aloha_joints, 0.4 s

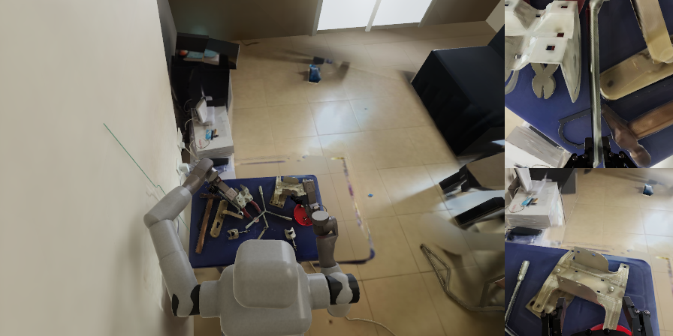R joints -7 14 1 -125 7 61 7, 468 -229 149, 80 13 -58, 16 -99 0, 70. L joints -90 24 117 -56 -7 -15 -61, 557 187 63, 8 -4 -100, -71 70 -9, 11. Camera -83 26 1348, 51 -2 -86, -6 -100 -2
[-1.562, 0.423, 2.039, -0.972, -0.122, -0.263, -1.062, 0.16, -0.131, 0.239, 0.022, -2.183, 0.121, 1.065, 0.121, 1.00]

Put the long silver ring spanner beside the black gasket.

[-1.631, 0.468, 2.007, -0.975, -0.193, -0.275, -1.140, 0.00, -0.131, 0.239, 0.022, -2.183, 0.121, 1.065, 0.121, 1.00]
